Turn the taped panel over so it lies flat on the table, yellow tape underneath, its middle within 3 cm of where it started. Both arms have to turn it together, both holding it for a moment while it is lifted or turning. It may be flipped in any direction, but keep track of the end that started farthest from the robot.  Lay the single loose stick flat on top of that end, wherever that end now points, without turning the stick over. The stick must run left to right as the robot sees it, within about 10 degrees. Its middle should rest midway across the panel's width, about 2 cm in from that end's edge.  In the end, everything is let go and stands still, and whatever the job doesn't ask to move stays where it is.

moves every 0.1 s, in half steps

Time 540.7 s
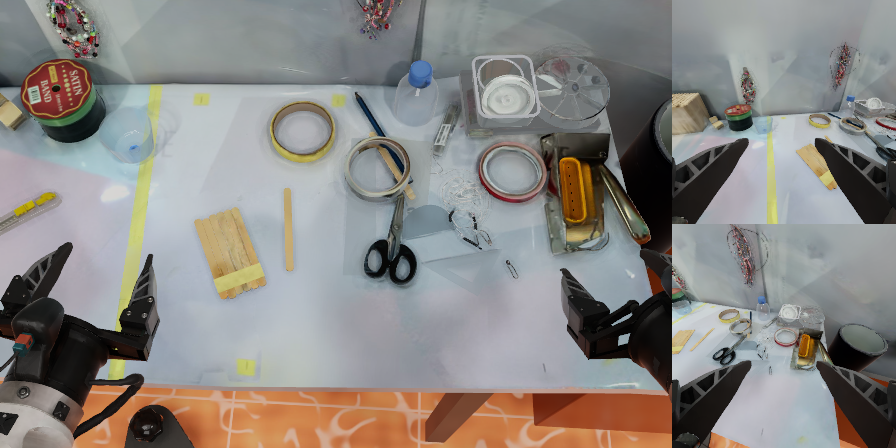C565 R567666314479557580597500525083e552658197 L444670319517529594598499483083e424644181

R494500502500496506493 L506504502492502501492
R488498503499492510493 L513506507486502505492
R481496507497486516500 L525504514477504508495
R475496510496482522500 L531508514469506510500
R473494512496480528500 L537506519463508509500
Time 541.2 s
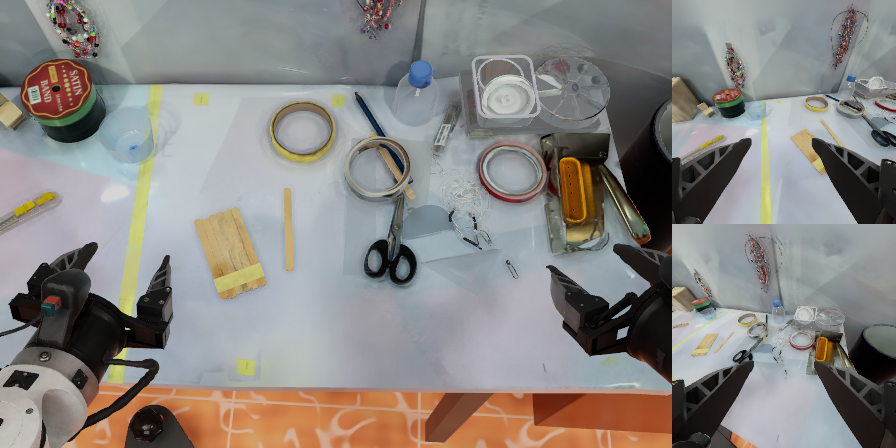C565 R562666315462554575592514537077e557658200 L449675321518551584598501479075e422650190

R469494512496478530500 L540510521459506511500
R469494514496478530500 L536514521459502513500
R483498511497488518500 L525504518478502504500
R481498511497486516500 L519528508463502513500e350470677
R467494509496478526500 L527540510447498516500e403476709
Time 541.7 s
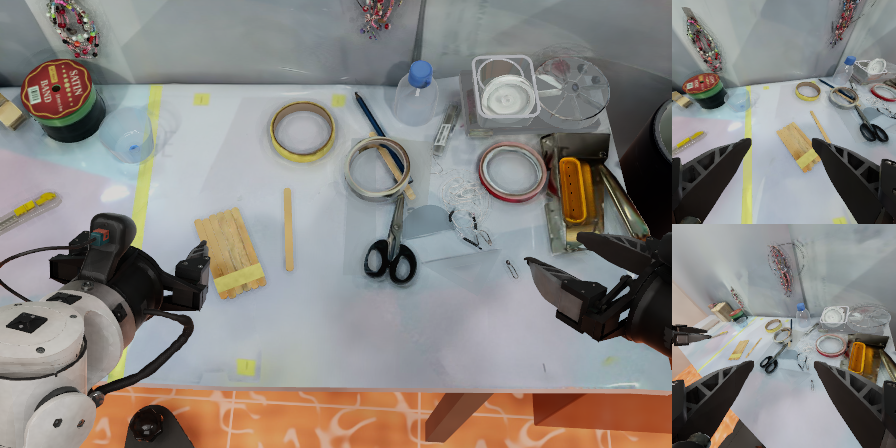C565 R554664317439546564579535550077e564658208 L458675325519568571597497477075e410655217

R465494511496476530500e548488530 L533548513436494519500e450476731
R467494513496478530500e550484528 L533556513428490522500e439426768
R469500512492478527500 L533558515422484524500e433368798
R465498511494476530500 L517564511422472524500e454342783
R465494513496476530500 L489568511424458528500e485340744
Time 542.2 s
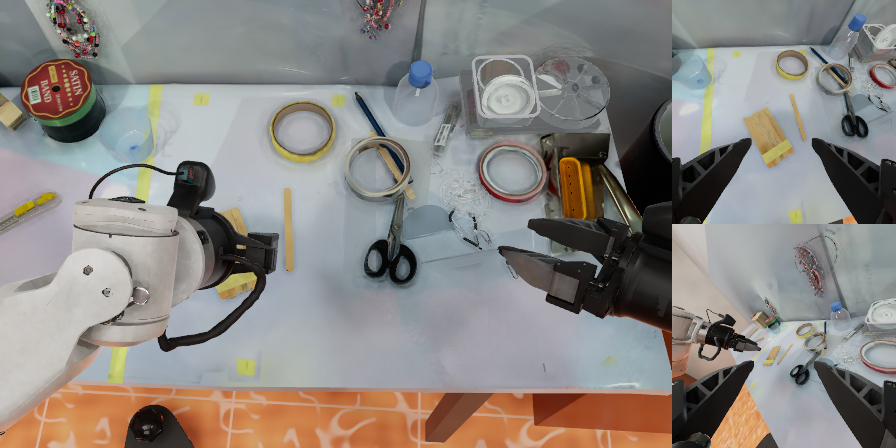C565 R545663319416528547554556563077e573656217 L474684328517589542598489484075e402646256

R465494513496476530500e539482545 L467564515438444527500e514368678
R465494513496476530500e541478545 L466548523456440519500e531414613
R471502512492478525500 L488530523483454507500
R469498510494478526500 L504530506492462501500
R477496510496484520500 L504524500494468500500e515492517
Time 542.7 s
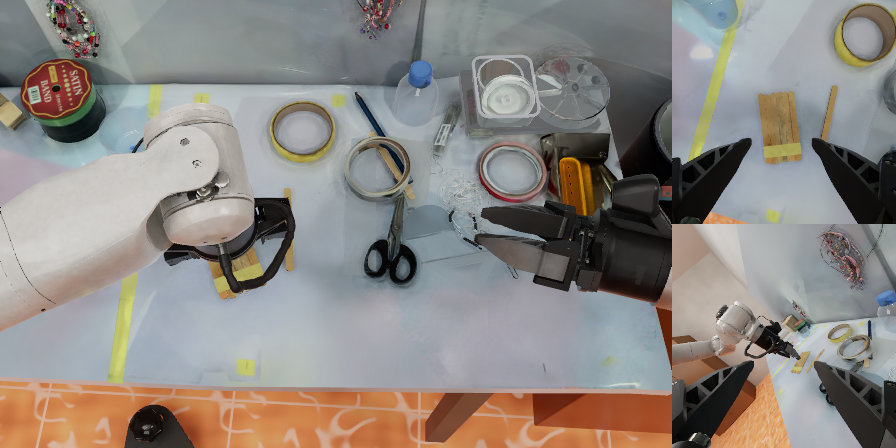C565 R537661322404507528525569568077e578653229 L471695330497598518596498529075e408631279

R481498509497488516500e522482532 L500518502498474500500
R487496507499492512500e527480518 L498514504500486502500
R494506504498494504500 L500518500
R496502502 L498512500e495480510
L500504498e493478511
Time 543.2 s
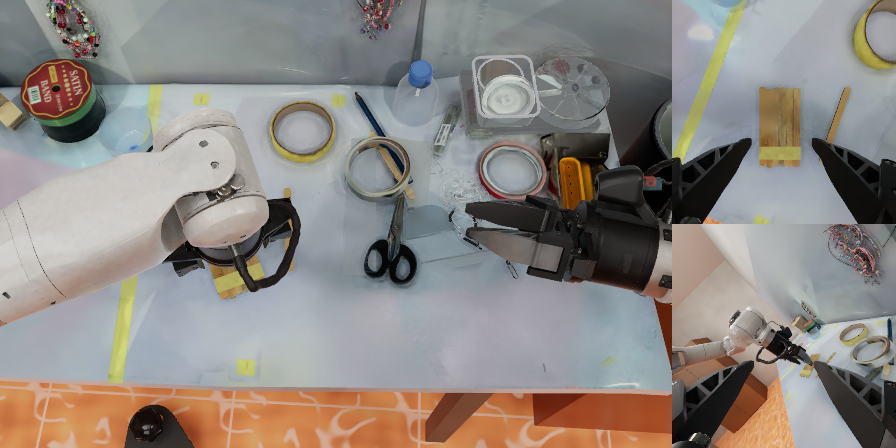C565 R534661323403500522516571568077e581650233 L472698331495599516593498537075e409629281

L496496504
hold
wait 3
L498506498
L498512496
L498512496
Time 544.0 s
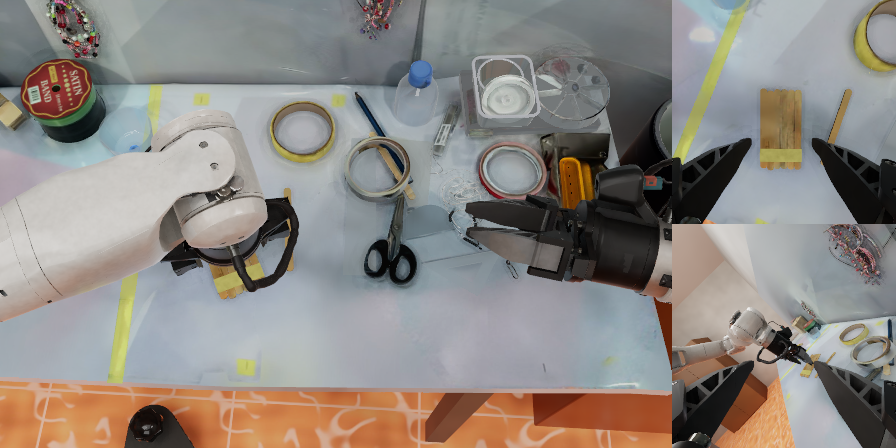C565 R534661323403500522516571568077e581650233 L471699331495598517593498537075e408628282

L498512498e491474511
L498514500e491468513
L494508504
L496512500
L498514500
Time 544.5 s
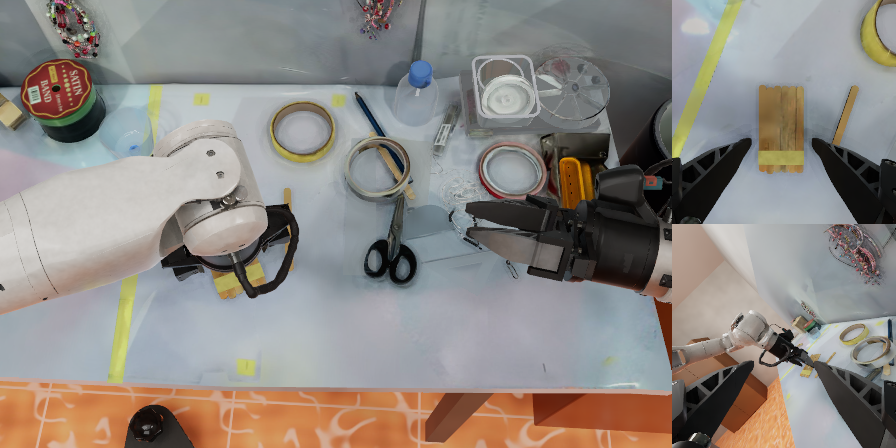C565 R534661323403500522516571568077e581650233 L471702330495598517593498537075e408624284

L498512500e497480508
L500508500e497474512
L498502506
L498504502
L500504502
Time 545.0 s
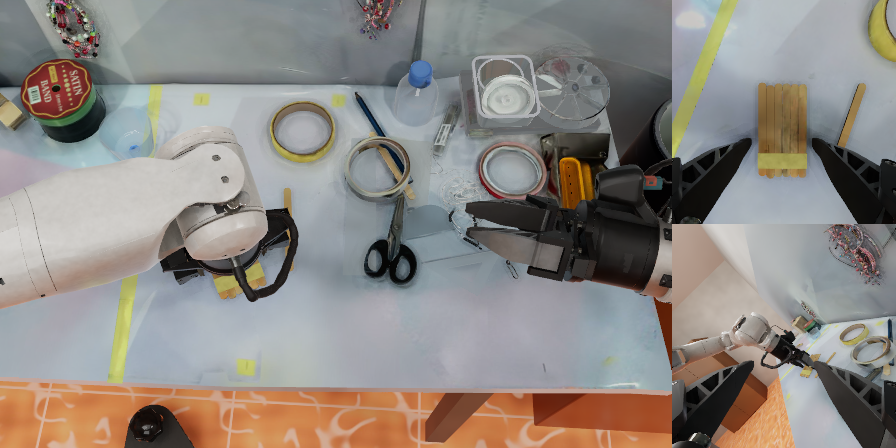C565 R534661323403500522516571568077e581650233 L471704330495598517593499537075e408621285

L500506502e499484508
L500506500e499480508
L500500500
hold
hold
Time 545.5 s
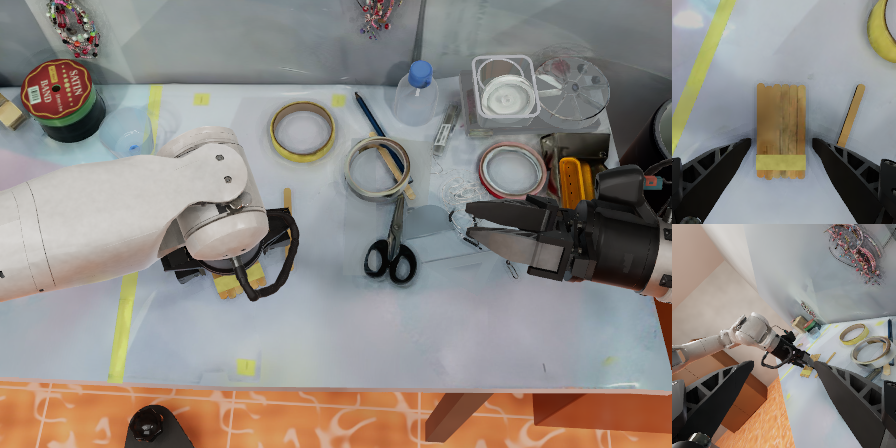C565 R534661323403500522516571568077e581650233 L471704330495598517593498537075e408619286

hold
L500504500
L500504500
L500504500
L498504500
L498504500
L498504500
L498504500
L498504498
L498504498
L498504500
L498504500500500500494
L498504498500500498494
L498504498500500500488
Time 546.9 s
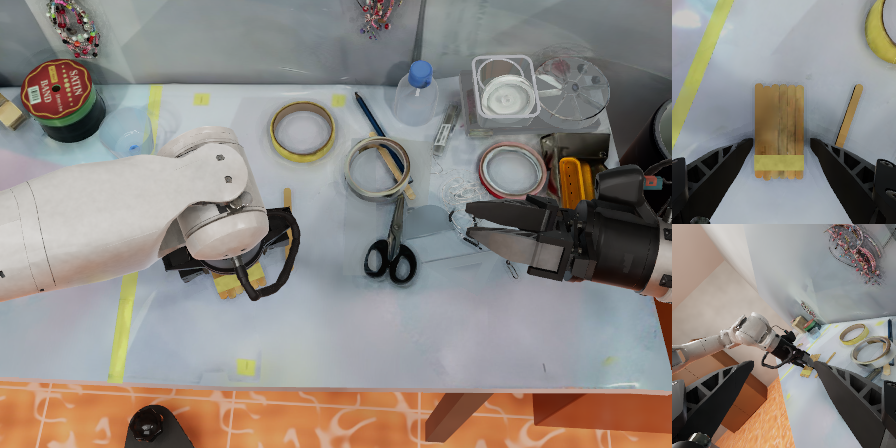C565 R534661323403500522516571568077e581650233 L471704330496598517593498537068e408619286

L496504498500500500488
L498504498500500500488
L498504498500500500488
L498504498500500500488
L498504498498500500488
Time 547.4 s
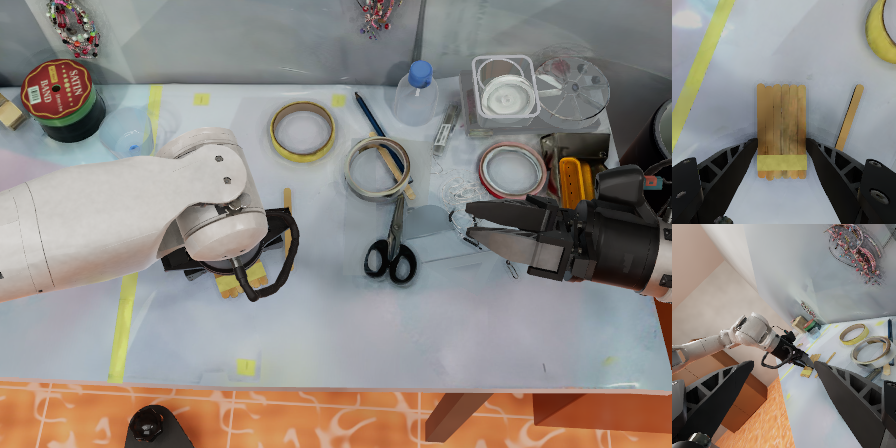C565 R534661323403500522516571568077e581650233 L471704330496598517593497537057e408619286

L498504498498500500494
L498504500500500500494
L498504500500500500494
L498504498500500500504
L498504498
L498504498
R496500502498500500500 L498490498
R494498504496500502500 L500474498500500496500
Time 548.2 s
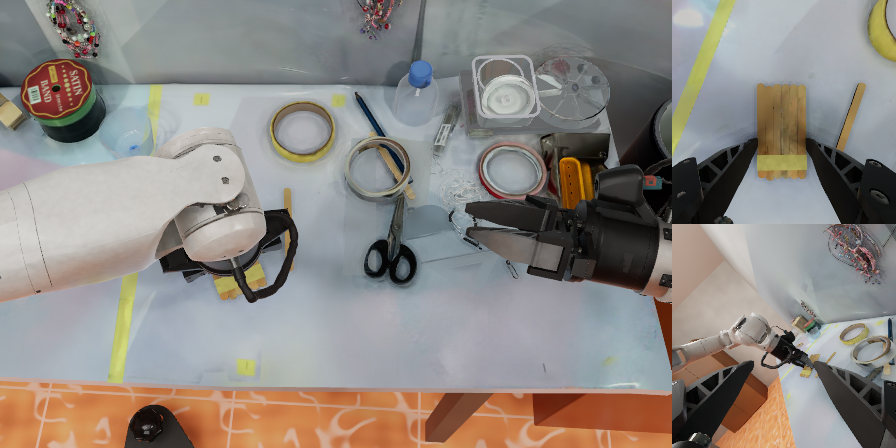C565 R534661323402500522515572568077e581650233 L471703330496599517593497537057e406619285

R485496507492500501500 L504460502503502486500
R479496508488500503500e516488501 L506456506508504477500
R475494508486500503500e520484502 L506454502508504473500
R475502506484498501500 L508452499508504471500
R473496508486500503500 L510454499508504469500
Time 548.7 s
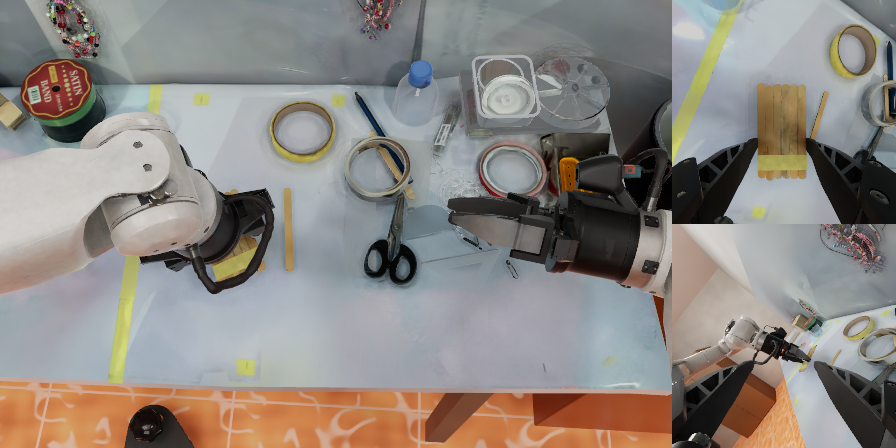C565 R529660325403500523514580558077e583648235 L472692330518596523591475534057e395615279

R475494510486500503500 L510456499508506469500
R475494508486500503500e511490507 L512456499508506469500
R475494508486500503500e515488507 L512458499508504471500
R474500504486498501500 L512460499508504471500
R473498506486498503500 L512460499508504469500
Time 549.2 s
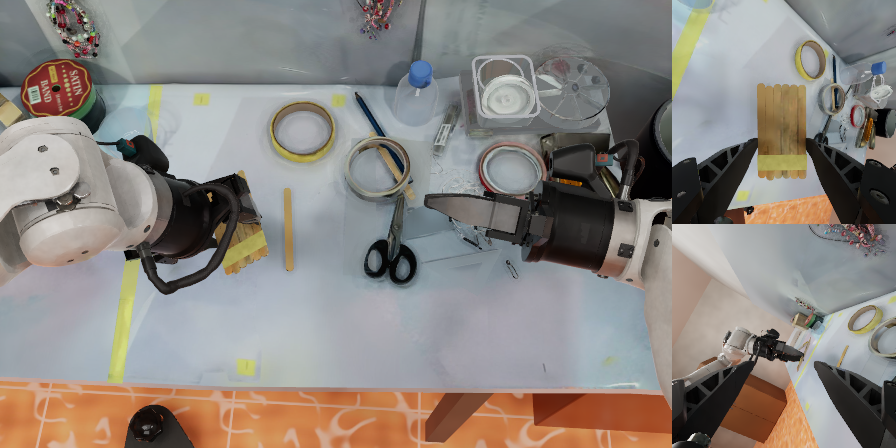C565 R523659327403501523511588547077e583648236 L475681330545585528581448527057e384612268

R473496508486500505500 L512462499508504469500
R475494508486500505500e503494508 L514464499508504471500
R475494508486500503500e509490509 L516466499508504471500
R475500506486498501500 L514466499508504471500
R473498506486498503500 L514470499508504471500
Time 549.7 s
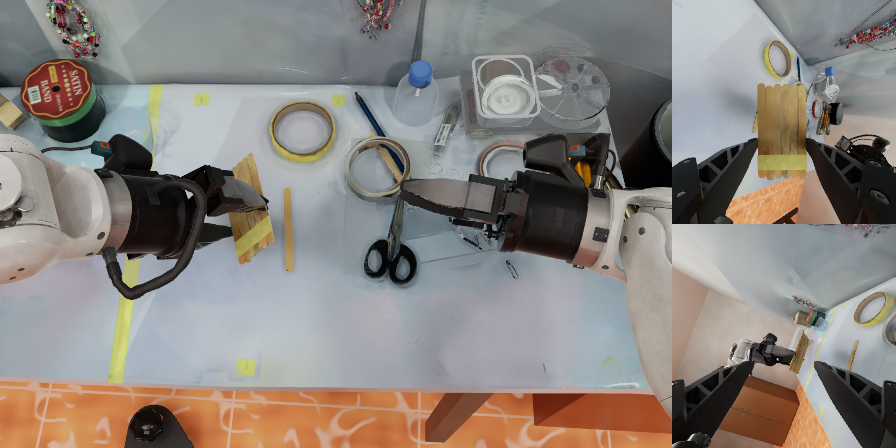C565 R517657330403500523508593535077e583648238 L480672330568566532563425520057e379610260

R473498506486500503500 L516470499508504471500
R476500504484500501500 L516472499508504471500
R474500502484498503500e517480515 L516474501508504471500
R476500504486498503500 L516476499506504470500
R476502504486498501500 L518478501508504471500
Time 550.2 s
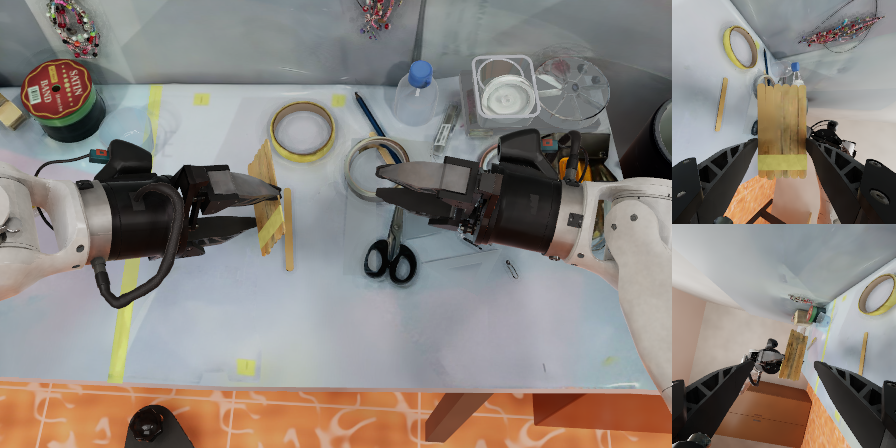C565 R512657332403500523505598521077e586644241 L485664329585542532540409511057e378612257

R476500504486498503500e507488515 L518480501508504471500
R476500504486498503500 L522480500506504470500
R476502504486500501500 L522484500508504471500e512534499
R474500504486500503500 L522484498508504471500e514538499
R476498502486498503500e511482519 L520488500506502472500
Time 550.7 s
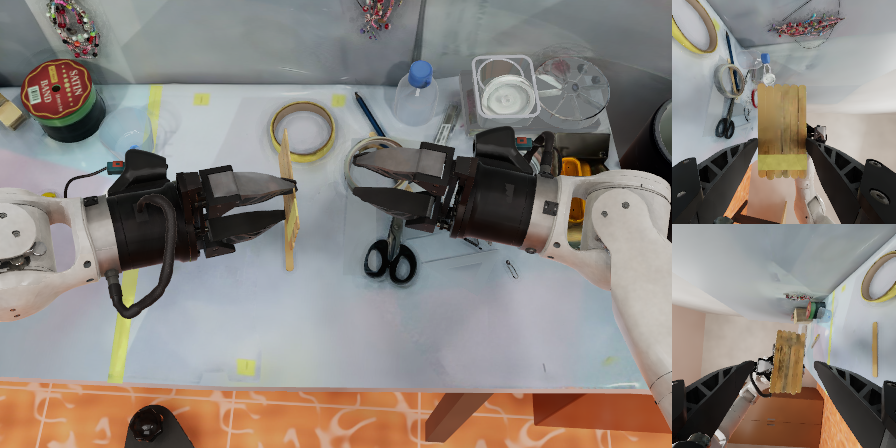C565 R506656333403499524501600508077e586643244 L491659329594514531514401503057e380619257

R478500502488498503500e516476521 L520488502506502474500
R484504501490498499500 L516492501506502480500
R484504499492498499500 L514496501503502484500
R490502499 L508498501503502490500
R492500499498498500500e515476513 L504500500502500494500
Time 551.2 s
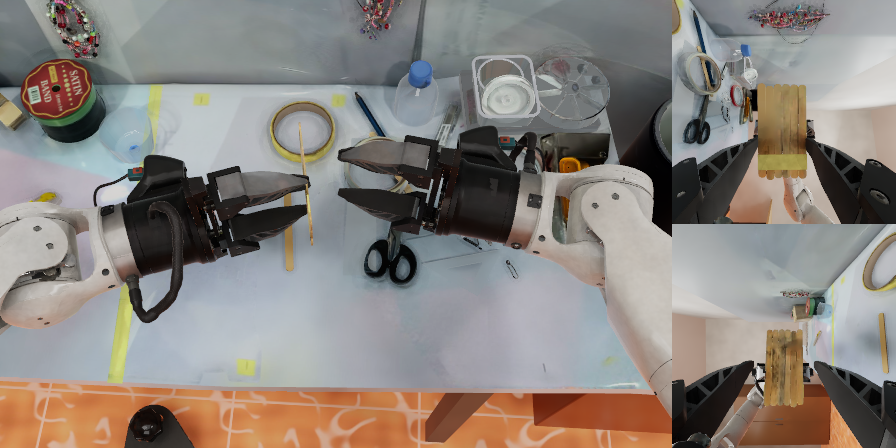C565 R503657334403500523501600501077e588641247 L495657329596499529499400499057e383624259

R494500500e517476513
hold
hold
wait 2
R494500502
R490502503
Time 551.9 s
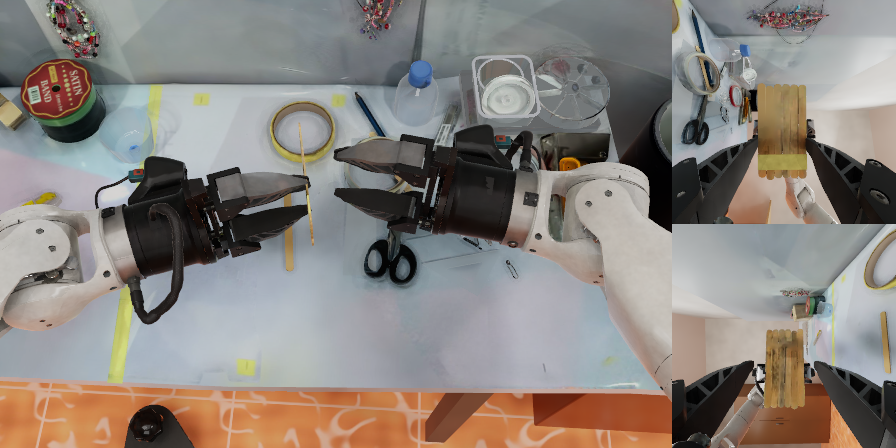C565 R502657334403500522500600500077e589638249 L495657329595498530498400499057e384624259

R480504504
R473506506e499490518
R471504506500500502500e500488522
R474506504
R476504504
